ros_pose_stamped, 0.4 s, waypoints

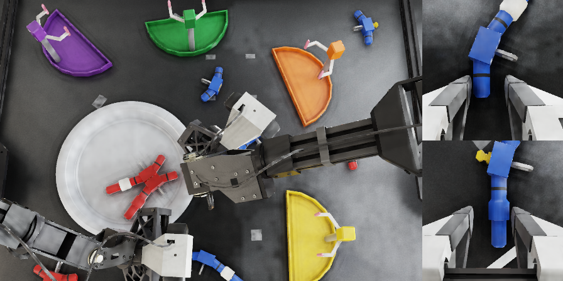R 48 -43 28, 39 -28 -87, -63 -77 -3, 33. L -143 42 15, -2 -59 -81, -100 3 0, 29. Camera -160 2 802, 28 0 -96, 0 -100 0
right_pose: {position: {x: 0.0484, y: -0.0428, z: 0.0280}, orientation: {x: 0.910, y: -0.329, z: 0.241, w: 0.069}}
right_gripper: {position: 0.0331}
left_pose: {position: {x: -0.1434, y: 0.0425, z: 0.0145}, orientation: {x: 0.662, y: -0.682, z: 0.216, w: 0.224}}
left_gripper: {position: 0.0287}

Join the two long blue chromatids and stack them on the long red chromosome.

right_pose: {position: {x: 0.0480, y: -0.0488, z: 0.0169}, orientation: {x: 0.909, y: -0.325, z: 0.246, w: 0.083}}
right_gripper: {position: 0.0315}
left_pose: {position: {x: -0.1397, y: 0.0411, z: 0.0146}, orientation: {x: 0.666, y: -0.678, z: 0.218, w: 0.222}}
left_gripper: {position: 0.0270}
